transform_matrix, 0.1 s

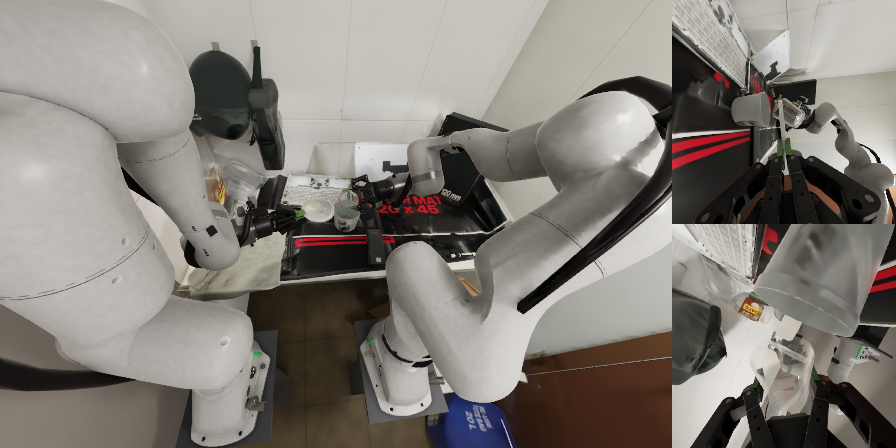R 461 -137 173, -8 97 -22, -82 -18 -54, 65. L 403 27 169, 42 -90 -11, 5 -10 99, 6. Camera -102 -7 719, 63 -11 -77, -11 -99 5
right matrix: 0.570 -0.818 -0.077 0.461 -0.135 -0.185 0.973 -0.137 -0.811 -0.544 -0.215 0.173; gripper: 0.065
left matrix: 0.908 0.046 0.417 0.403 0.419 -0.100 -0.902 0.027 0.000 0.994 -0.110 0.169; gripper: 0.006

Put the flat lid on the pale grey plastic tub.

right matrix: 0.477 -0.875 -0.081 0.468 -0.105 -0.149 0.983 -0.138 -0.873 -0.460 -0.163 0.178; gripper: 0.025
left matrix: 0.907 0.041 0.420 0.407 0.422 -0.094 -0.902 0.026 0.002 0.995 -0.102 0.139; gripper: 0.000
